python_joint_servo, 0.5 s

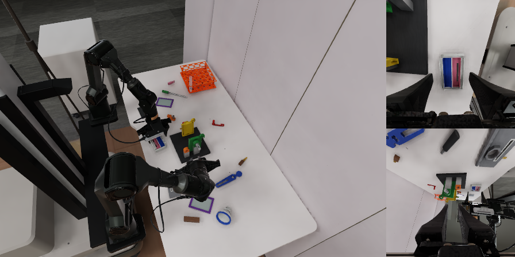R joints -12 95 -49 63 63 47, 313 -189 167, 21 78 -60, -98 17 -12, 22. L joints -46 105 -52 -5 34 41, 212 64 50, 2 -14 -99, -99 -14 -1, 79. Camera 134 -627 959, 22 58 -78, 93 -36 0
right.servo_j([-0.212, 1.659, -0.853, 1.095, 1.098, 0.817])
right.gripper.move(0.022)
left.servo_j([-0.810, 1.837, -0.906, -0.094, 0.588, 0.719])
left.gripper.move(0.079)

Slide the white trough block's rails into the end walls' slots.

left.servo_j([-0.818, 1.910, -0.893, -0.100, 0.508, 0.718])
left.gripper.move(0.080)
